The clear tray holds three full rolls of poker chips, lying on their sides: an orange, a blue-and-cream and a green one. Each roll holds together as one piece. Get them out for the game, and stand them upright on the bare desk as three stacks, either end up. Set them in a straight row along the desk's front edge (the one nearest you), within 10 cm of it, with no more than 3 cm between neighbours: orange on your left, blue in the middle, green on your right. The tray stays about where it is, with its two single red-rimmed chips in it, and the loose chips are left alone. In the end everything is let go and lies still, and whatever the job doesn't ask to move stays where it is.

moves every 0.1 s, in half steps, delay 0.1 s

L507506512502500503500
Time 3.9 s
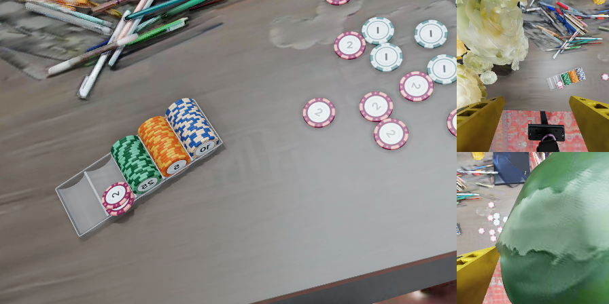C566 R572597333494588548599498516095 L394594296489588547598503519094

L515512526505502506500
L544534540502524509500
L566546545499544511500
L591566551493568513500
L604578556487586515500
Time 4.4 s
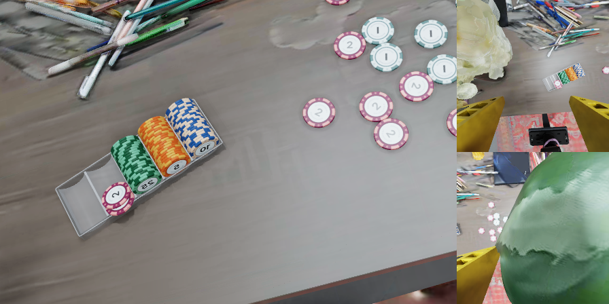C566 R572597333494588548599498516095 L400601300492589545600505508094

L611590561482596516500
L612600562479600516500
L611606558478600514500
L611606555479602512500
L606610554480596510500
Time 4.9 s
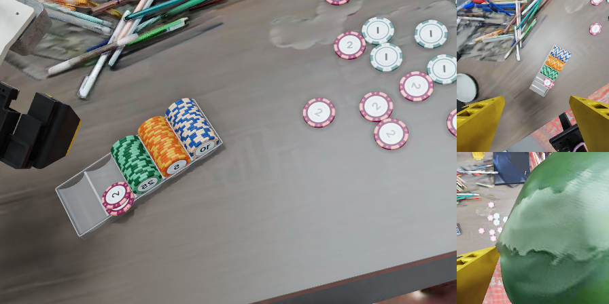C566 R572597333494588548599498516095 L422619311507595531586510450094

L600612557481590508500
L578600551490564503500
L558588546497542500500
L534568517496520498500
L515560491490508497500
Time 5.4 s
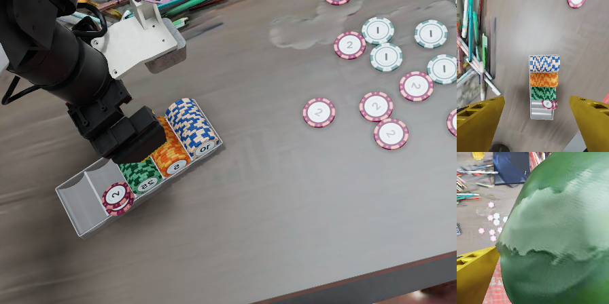C566 R572597333494588548599498516095 L439643321512599511551503414094

L507542479489502499500
L505524484490502497500
L505510491493502498500
L507508492495502496500
L505508491493502498500
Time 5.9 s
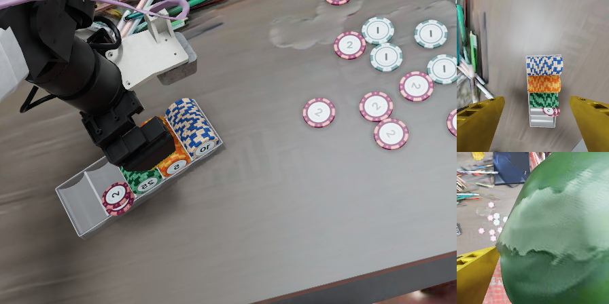C566 R572597333494588548599498516095 L440650321512599509549502413094

L505508491493502498500
L504508489493502498500
L504504492
L504502495
L504500495
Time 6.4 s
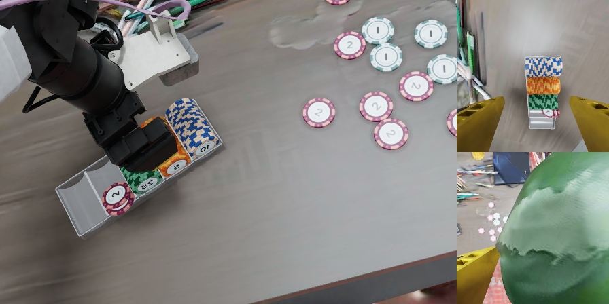C566 R572597333494588548599498516095 L441651321513599508549501413094

L501500494
hold
hold
hold
hold
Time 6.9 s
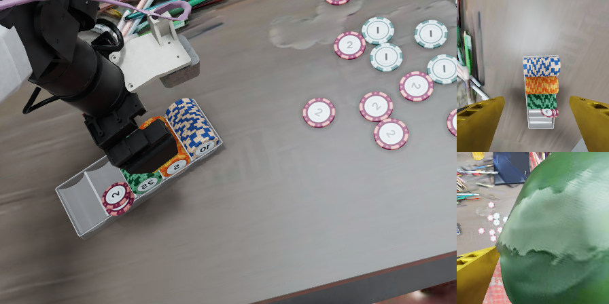C566 R572597333494588548599498516095 L441651321514599507548500412094

hold
L504510505504498499500
L509518508507496499500
L511528504509496498500
L514526505510494497500
L508536507509494498495
L506540511510494497495
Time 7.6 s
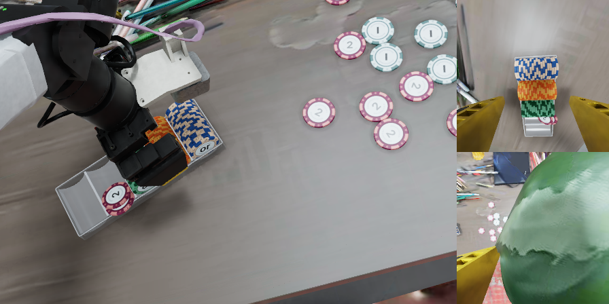C566 R572597333494588548599498516095 L442656319514599506547499412094

L502538506504496499495
L499536498500496500500
L498522501
L498512501
L499504506
